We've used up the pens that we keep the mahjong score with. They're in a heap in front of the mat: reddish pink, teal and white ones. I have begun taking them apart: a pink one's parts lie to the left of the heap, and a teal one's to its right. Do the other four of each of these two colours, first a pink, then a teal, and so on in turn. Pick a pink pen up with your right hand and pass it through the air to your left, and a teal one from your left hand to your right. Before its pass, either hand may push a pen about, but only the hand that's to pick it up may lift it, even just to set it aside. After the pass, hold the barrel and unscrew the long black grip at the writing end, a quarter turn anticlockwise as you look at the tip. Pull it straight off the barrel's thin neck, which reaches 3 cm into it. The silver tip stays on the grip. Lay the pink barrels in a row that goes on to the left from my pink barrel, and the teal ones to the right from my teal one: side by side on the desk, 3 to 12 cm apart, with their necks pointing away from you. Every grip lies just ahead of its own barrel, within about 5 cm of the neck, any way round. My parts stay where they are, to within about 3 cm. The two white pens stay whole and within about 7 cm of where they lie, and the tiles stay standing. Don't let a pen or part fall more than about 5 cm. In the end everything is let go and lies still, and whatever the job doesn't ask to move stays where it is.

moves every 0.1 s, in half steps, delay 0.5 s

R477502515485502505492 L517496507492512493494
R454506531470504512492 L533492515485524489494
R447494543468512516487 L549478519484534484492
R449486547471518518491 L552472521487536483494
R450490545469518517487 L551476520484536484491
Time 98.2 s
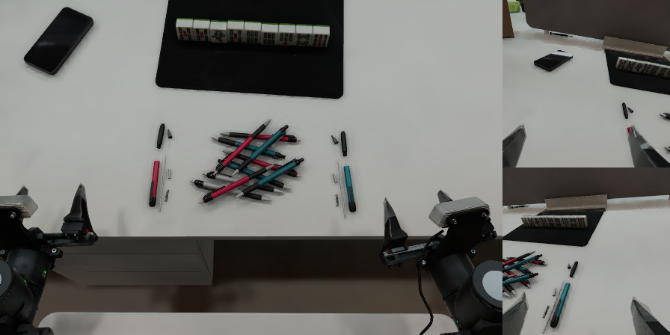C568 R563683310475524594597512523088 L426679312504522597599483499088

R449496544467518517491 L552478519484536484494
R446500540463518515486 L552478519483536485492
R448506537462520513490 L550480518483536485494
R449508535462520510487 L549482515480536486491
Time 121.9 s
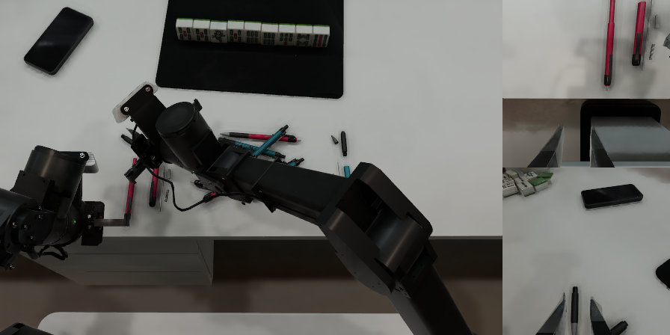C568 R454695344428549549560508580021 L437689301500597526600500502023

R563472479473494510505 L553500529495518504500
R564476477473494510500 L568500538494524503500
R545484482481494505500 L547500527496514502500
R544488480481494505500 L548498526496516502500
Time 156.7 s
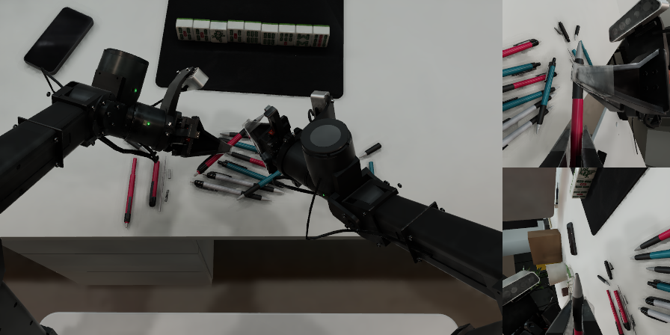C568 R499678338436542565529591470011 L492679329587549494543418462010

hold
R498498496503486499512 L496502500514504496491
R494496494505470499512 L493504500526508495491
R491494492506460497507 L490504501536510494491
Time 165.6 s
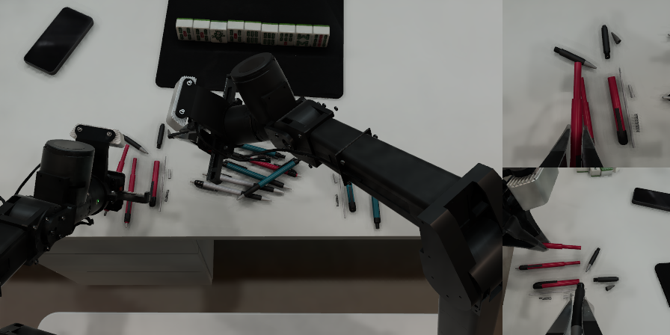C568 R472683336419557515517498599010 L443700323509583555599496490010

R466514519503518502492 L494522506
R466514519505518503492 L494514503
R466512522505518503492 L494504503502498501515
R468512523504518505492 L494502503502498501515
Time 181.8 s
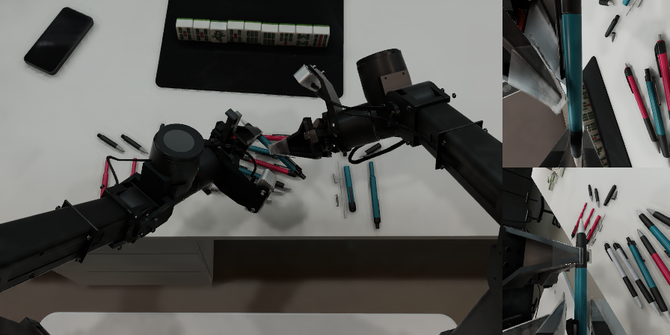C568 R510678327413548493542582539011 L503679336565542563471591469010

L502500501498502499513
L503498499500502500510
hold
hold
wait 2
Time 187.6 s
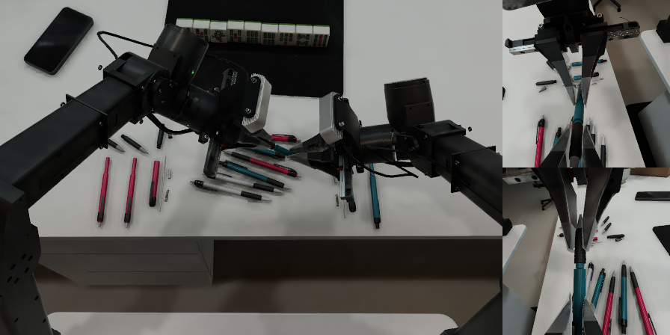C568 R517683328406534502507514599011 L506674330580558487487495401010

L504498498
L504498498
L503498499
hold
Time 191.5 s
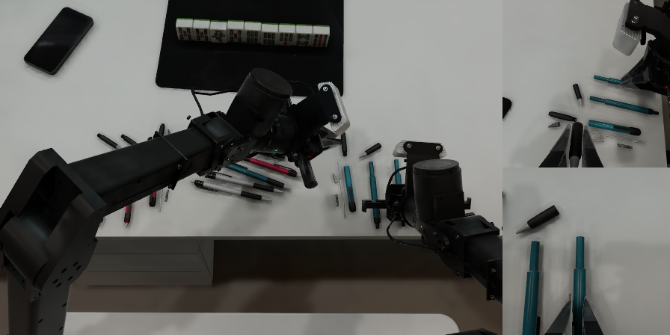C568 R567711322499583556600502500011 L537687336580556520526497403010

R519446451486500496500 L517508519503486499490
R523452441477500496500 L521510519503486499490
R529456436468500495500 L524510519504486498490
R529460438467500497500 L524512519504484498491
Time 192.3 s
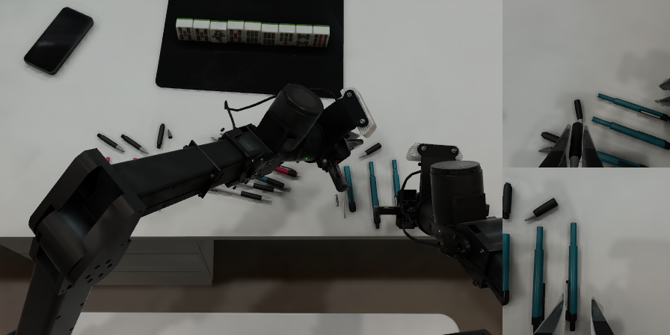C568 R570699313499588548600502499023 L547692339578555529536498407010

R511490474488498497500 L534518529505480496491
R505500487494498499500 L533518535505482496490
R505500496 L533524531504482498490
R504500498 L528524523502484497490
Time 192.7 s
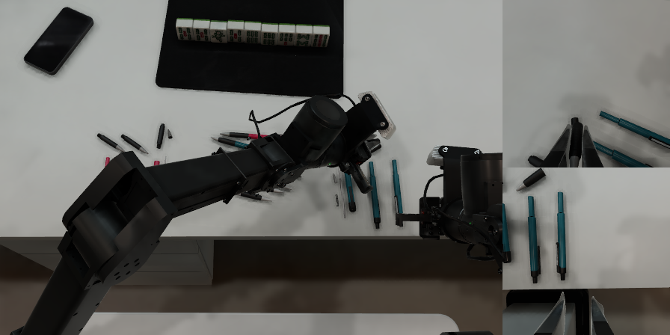C568 R575690304499595532600501499023 L557697341576553538545499411010

R504500498 L521518519502486497490
R504500498 L516514521503488499490
L508506518503490499491
L499508513503490499490
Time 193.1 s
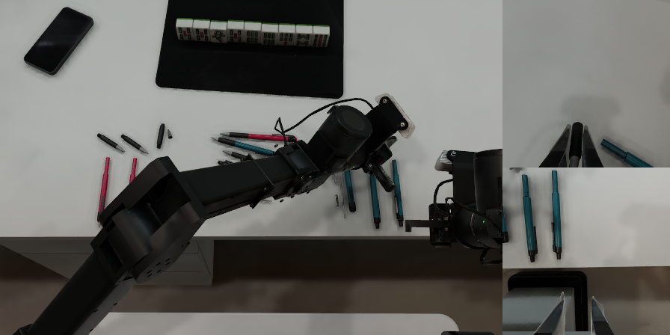C568 R576689301499596527600501499023 L565702344574551544552499415010

L496514511503492499490
L496518511503492499490
L496520511502492501490
L496516511503492499490
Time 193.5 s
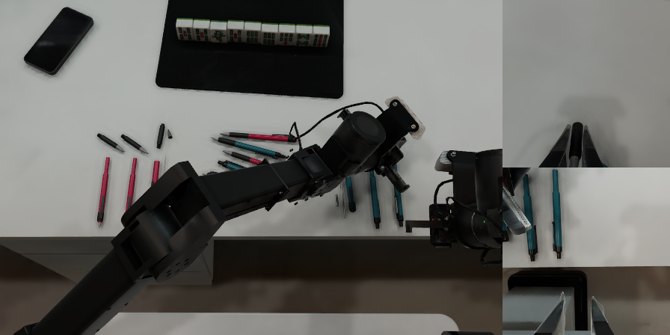C568 R576689300499596527600501499023 L569704346573550546554498416010

L496512511503494499490
L497504510504494498514
L496504511503492499512
L494504510503492499509
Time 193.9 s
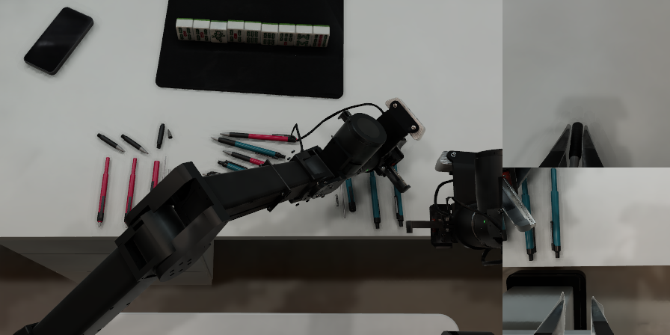C568 R577689300500596526600500499023 L569707346573550546554499416010

L494502510503494499500
L496502511503494499500
L496502511503492499500
L495502509500494500500
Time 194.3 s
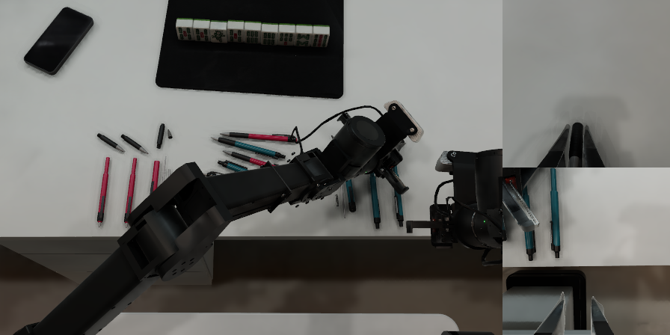C568 R577689300500596526600500499023 L569708346573550547555499416020

L497500505
hold
hold
L484474495
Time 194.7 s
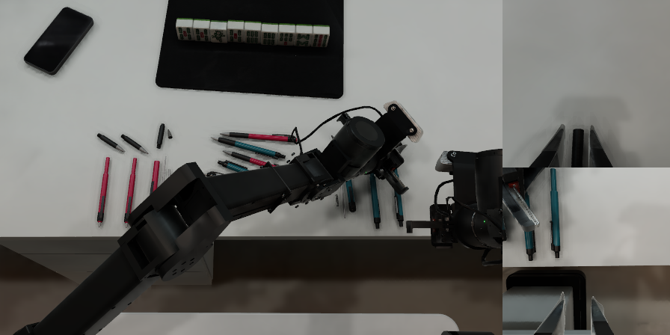C568 R577689300500596526600500499023 L568708347572550548556499417020

L471448490497500498500
L463424488496500495500
L477438496497500494500
L466460491490502494500
L446474485482504494500
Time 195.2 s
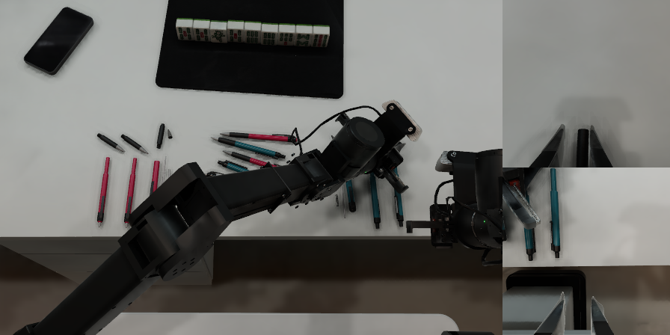C568 R577689300500596526600500499023 L567709346571551548557499418020

L435460485480504491500
L457458494487502490500
R478500510498490496500 L457464491487504490500
R455502522496480495500 L448468481483506490500
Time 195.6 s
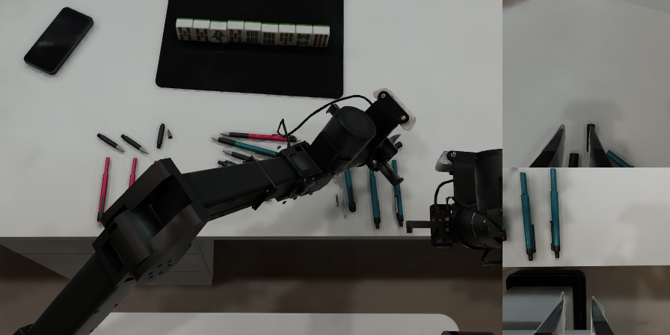C568 R577689300500596526600500499023 L561698345572550548558495418020

R442502528496476495500 L436458483481506489500
R462500522499486497500 L455464494486502492500
R462500522500488496500 L453472489485504494500
R453502525497482494500 L446478478481506493500
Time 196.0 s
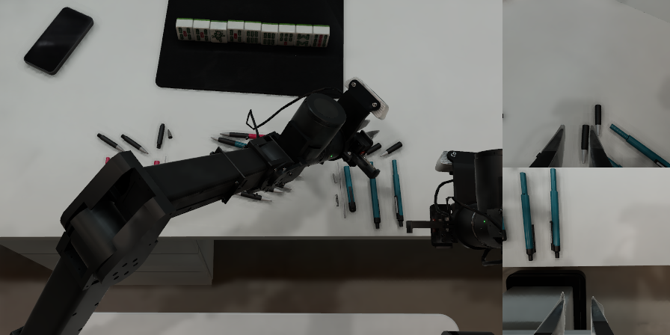C568 R575689301500597526600499502023 L551692344574551543557485419020

R442502531496478495500 L432470478477506491500
R462500522499486497500 L451474489485504494500
R463500520499486497500 L453480486484504495505
R454502524498480496500 L444484476480506495505
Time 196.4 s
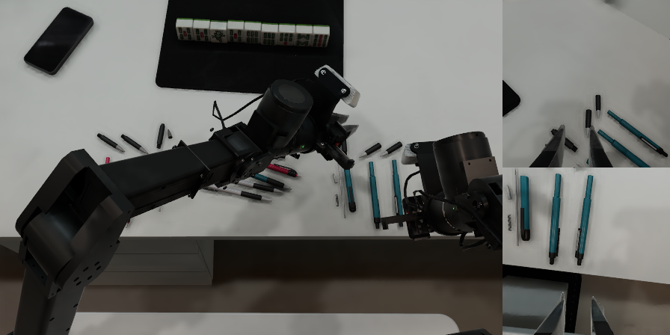C568 R567689305500597523599496516023 L541686343578550538555474421020

R442502528496476495500 L430478477476506493500
R461502519498484496500 L448482486483504493500
R462502517498482496500 L450486482482506494500
R455502522496478495500 L442486475480508495500
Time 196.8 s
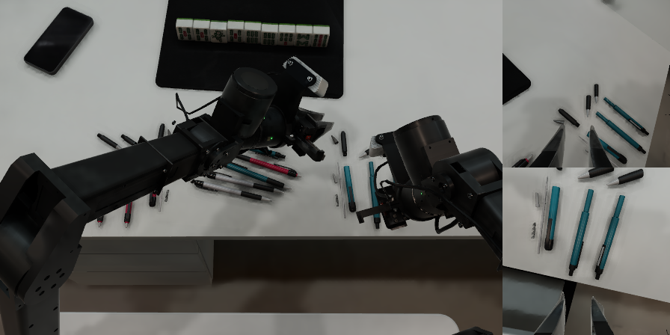C568 R558690309500598520596494528023 L530681341580551532554464424022

R443502527495474497500 L427482478478506494500
R463502515497482498500 L447488483484504495500
R462502513495482497500 L450490478484506495500
R452502518495478497500 L442486475481508496500
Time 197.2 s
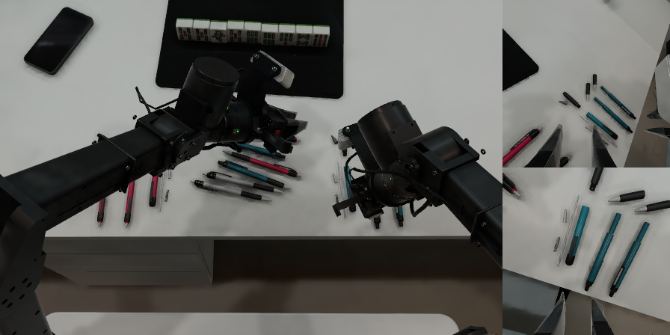C568 R550690314500598518591493540023 L519678340582551526551454428025

R442502524495474497500 L427482478478508494500
R462502513495482497500 L449488480484506495500
R461502512494480499496 L450484478484508495500
R452502514492478498500 L442480475482508494500
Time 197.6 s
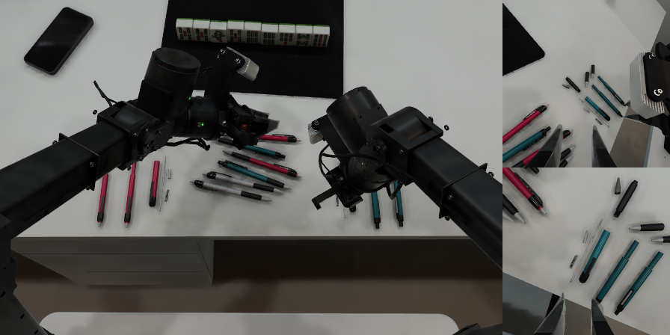C568 R541690318500599515585492552023 L508675338584551520550445433025

R441502521494472499500 L427478478478508494500
R459502511494480499500 L452484479484508495500
R462504510494480499500 L454484475482508494505
R454506515494478499500 L444482474480508495505
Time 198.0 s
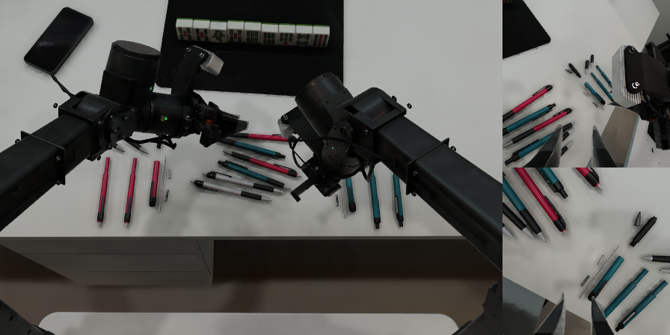C568 R533691323501599513577491563022 L496673336585551514548437439025

R442508519493474500500 L426478475476506493500
R460504509493480500500 L451486476481506493500
R463506508494480499500 L455486474481506493500
R458510512492478498500 L447480476479508492500
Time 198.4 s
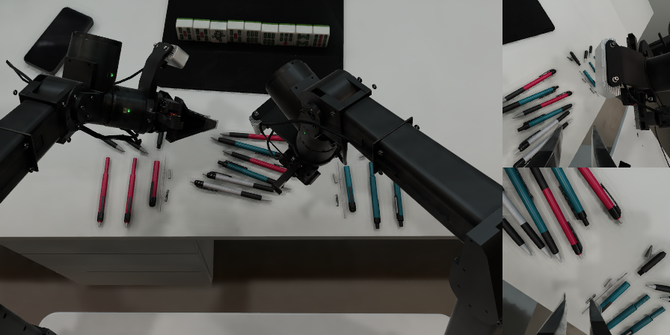C568 R524691327501599510568492573020 L485670335586551508546430445027

R451514516493476500500 L437478477476506493500
R463510508493480500500 L452482474481506493500
R468508507494482499500 L481486477488504493500
R469510505494484499500 L499488486495502492500
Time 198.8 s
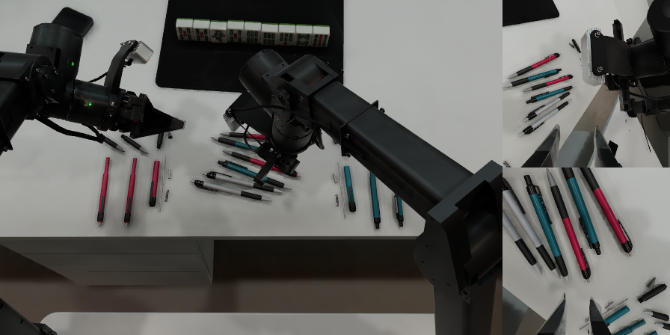C568 R515692331500600508558494582020 L473667333586551502546424453029

R473510503494484499500 L505490491497502494500
R478508501495488501500 L506490494497502494500
R481504501495490501500 L506492494497500494500
R484504500495492501500 L505492491495500492500
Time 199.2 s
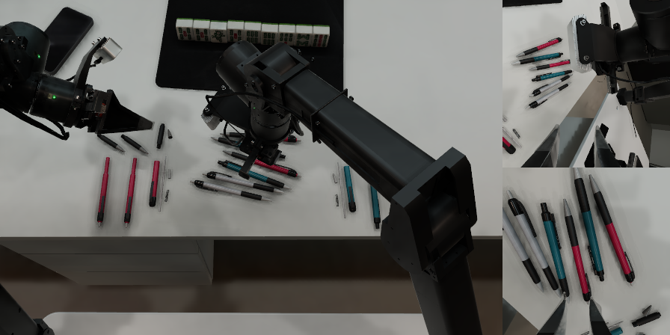C568 R507695336500600505547496588020 L462665332586550496545420459029

R486504496496492500500 L504494493497500494500
R486504496497492501500 L502494497
R483504497497492501500
R488502497497494501500
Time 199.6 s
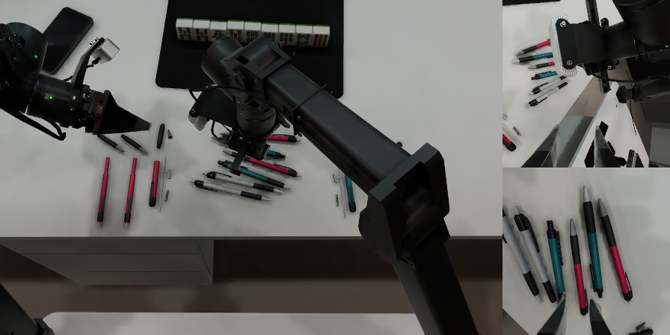C568 R503697338500600503539497592020 L463665331587549495543420459029

R494502494
R499500495
R499498495
R499498495
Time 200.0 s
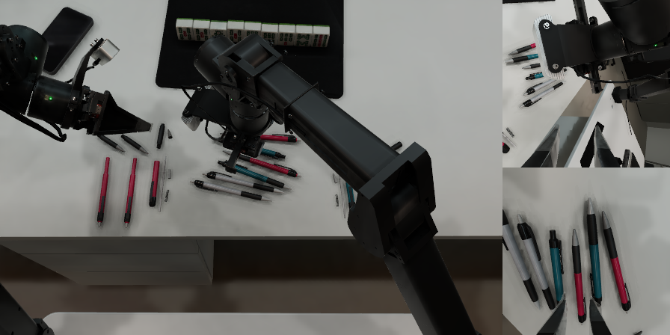C568 R501698339500600503536497593020 L463664330588548495542418460029

R499500495
R498500496
hold
hold
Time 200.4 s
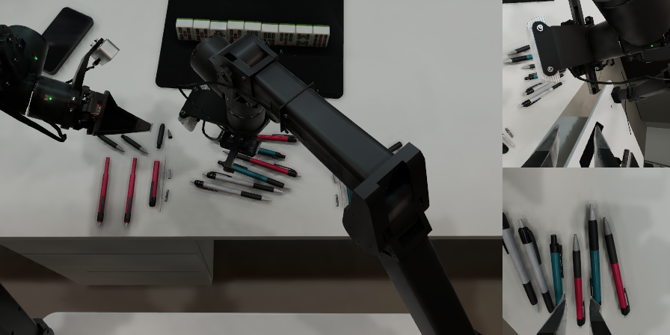C568 R500698339500600502534498594020 L463664330588547495541418460029

hold
hold
R488520500
R480542502
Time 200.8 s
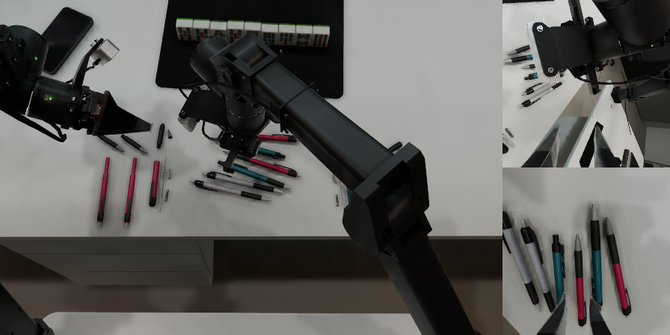C568 R500698338500600501534499594020 L463664330588547495541418460029

R477554503
R484554504
R491544507
R495538504
R498532503
R498526503
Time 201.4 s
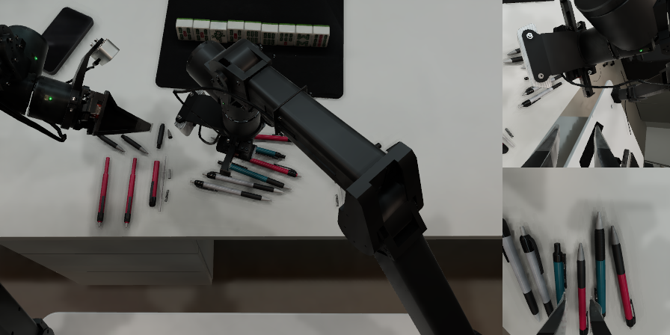C568 R497704338500600501533499594020 L463664330588547495541418460029

R498516503500502500481
R498508503500502500481
R500506504500502500492
R501506503500502500492
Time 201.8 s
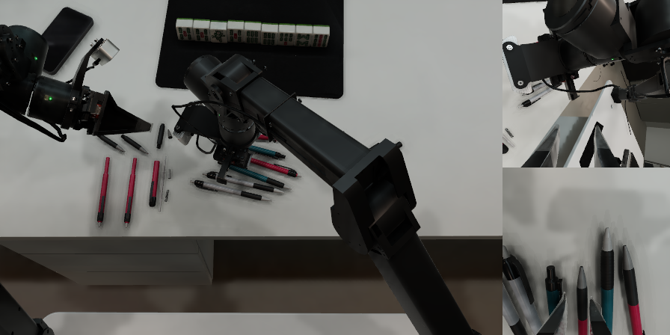C568 R497711338500600501533499594020 L463664330588547495541418460029

R502506504500502500492
R502486504
R503464502
R504454500
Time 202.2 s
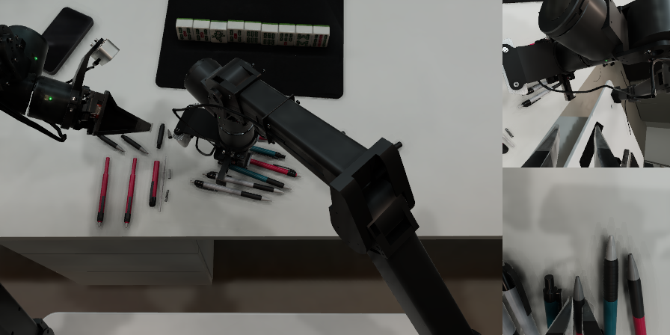C568 R496712338499600500533500594010 L463664330588547495541418460029

R504454498
R504470498500548500492
R504484498499596502492
R503490499499626502492
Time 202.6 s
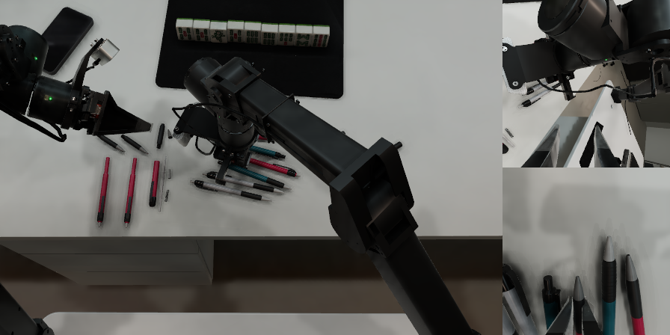C568 R496709339499600500533500594010 L463664330588547495541418460029

R502488501499634502492
R502488501499634502492
R502488501499634502492
R502480501506596513492
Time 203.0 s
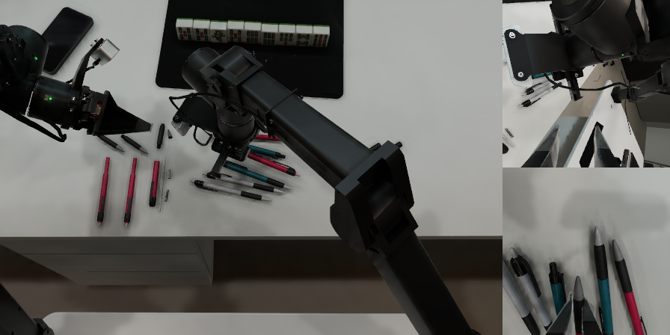C568 R496706338500600500564500577010 L463664330588547495541418460029

R502470501517560522492
R495458509527536530492 L510506499
R489454515529528533492 L520510498
R492458514525526533492 L526512499
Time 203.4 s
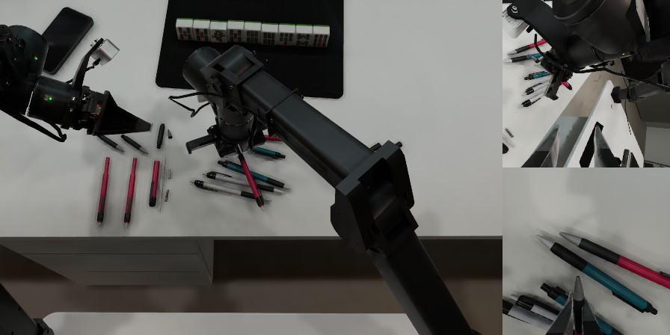C568 R496706338500600500599500517010 L463664330588547495541418460029

R493460512524526535492 L528510500
R493460512524526535492 L527510502
R493458512523524537492 L527510502
R493456512522524538492 L526508499
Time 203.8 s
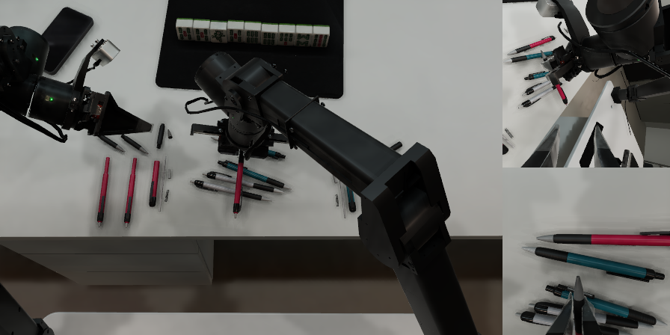C568 R497702337489599512598513488010 L464665330588547494541418461029

R493456512522522538492 L526508499
R493454512521522540492 L527508502
R493454512519522539492 L527510502
R494454510518520541492 L527510502
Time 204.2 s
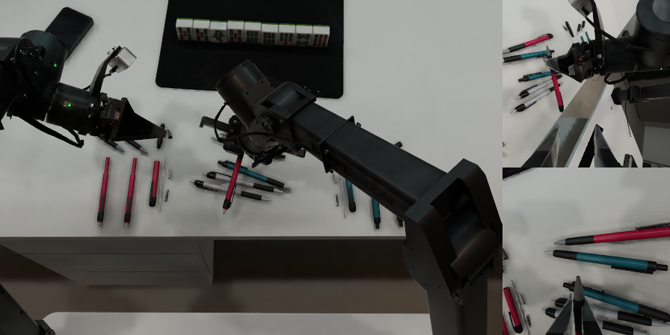C568 R497697337473593527591533476010 L469668330588547494541418461029

R495454509518520541492 L527510502
R499454509517518542492 L527510502
R499452509518518545492 L524510503
R499454509517516542492 L523510504
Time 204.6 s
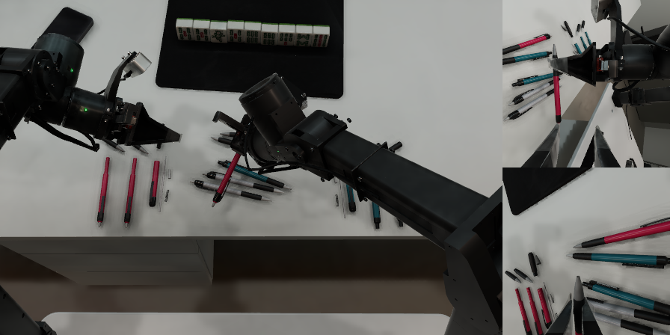C568 R497692337459582540578554469010 L474670329588547494541418461029

R498456508514512536492 L519508504
R498458508512510530492 L517508503
R498468508508506521492 L510506503
R499470506508506521492 L509506505
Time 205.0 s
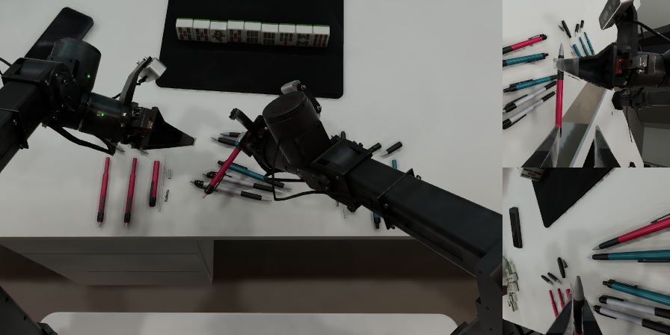C568 R498687337447567552560573466010 L479673329588547493541417462029

R502470504509506524492 L509506505
R503468502510506527492 L512508503
R501466505511506525492 L511508504
R499470506509504517492 L507506504
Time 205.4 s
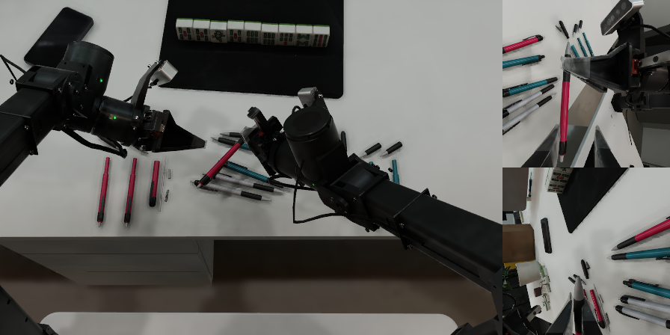C568 R499683337441556559545583466010 L482674328589546493540417462029

R497476505507502509492 L501502505
R498480503506500506492 L500502504
R498482503506500506492 L500502504
R498482503504500505492 L500502504
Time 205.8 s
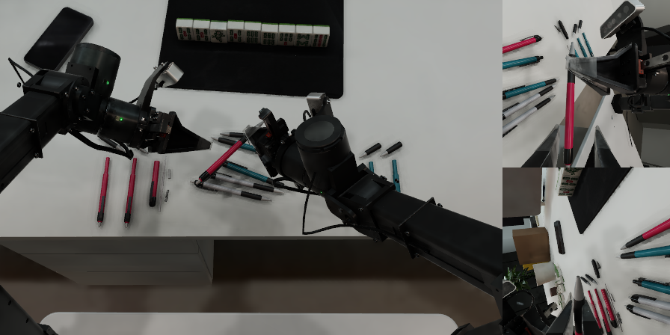C568 R500681337437547562533588467010 L484675328589546493540417462029

R498482503505502503492 L500502504
R498488503
R498492503
R501494503
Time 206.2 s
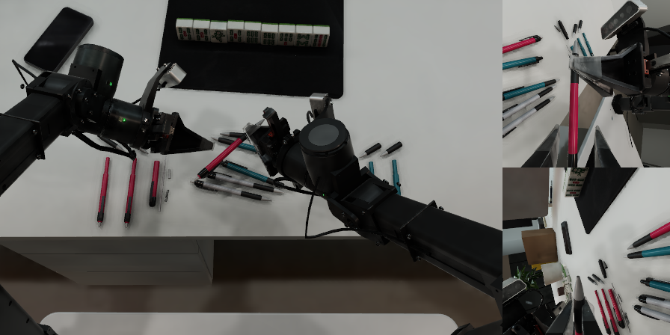C568 R499680337436545563531589468010 L485675328589546493540417462029

hold
hold
hold
hold
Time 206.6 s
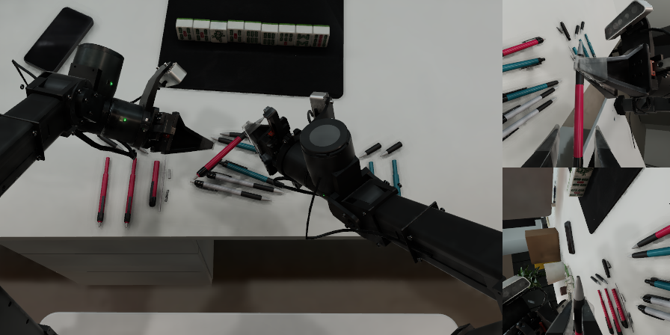C568 R499679337436543564530590469010 L485675329588547495542418461029

L524508498500502500494
L546518497500504500494
L539516497
L520514502499500502495
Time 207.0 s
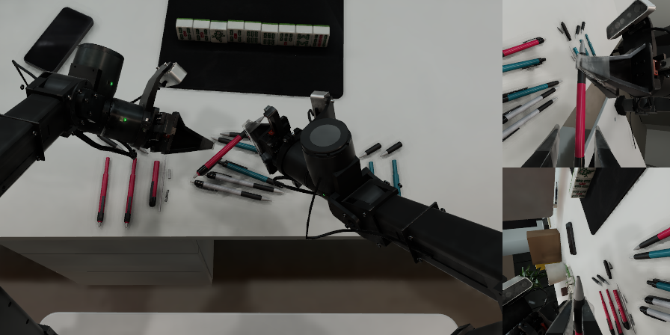C568 R499679338436543564529591469010 L485676329588548495542418461029

L512510503499498502495
L508510502500498500477
L505508503498500499480
L504500500499502497491
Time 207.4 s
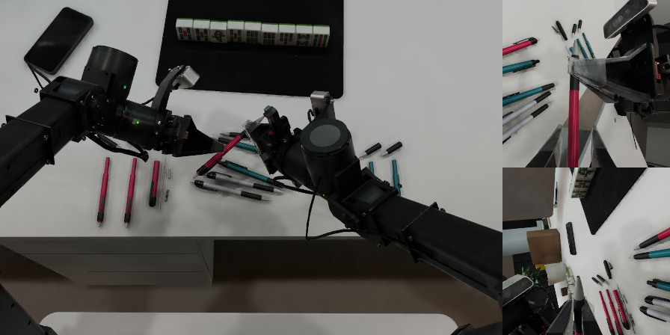C568 R499679338436543564529591469010 L491677328588548493541418459023

L503498499499502497491
L503498499498502499491
R498500499499498502514
R498500499500498500514
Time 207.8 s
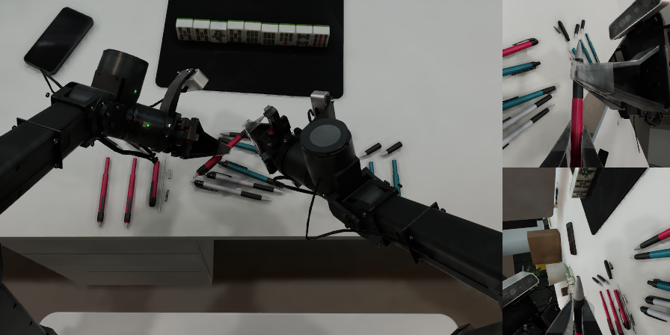C568 R499678338437542565529591469010 L492679328587549494543419460010

R498500499500498500511
hold
hold
hold
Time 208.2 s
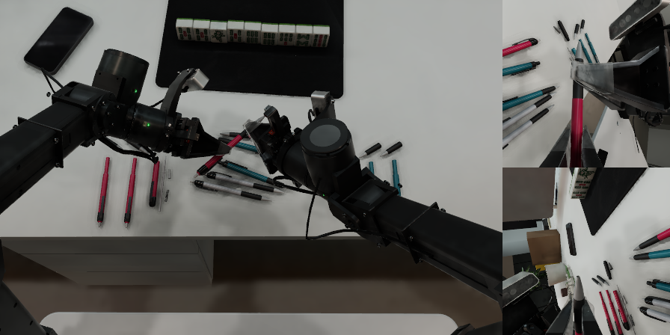C568 R500678338437543565529590469011 L492679328587549494542419460010

hold
R498500499501484498512 L496504500515504497491
R495496497502466497512 L490506501529508494491
R492496490501456494507 L487506502539512493491
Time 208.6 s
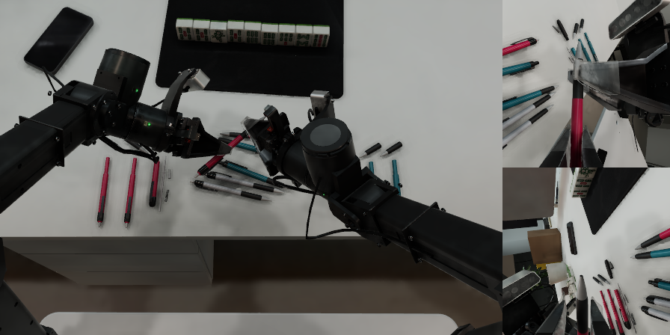C568 R499678338436542564529591469022 L492679328587548493542418460010

R490500485499454490500 L488500505545514491491
R488502481497454489500 L488500505547514491491
R489504480494454490500 L488502505547514491491
R492506479491456488500 L488502505547514491491
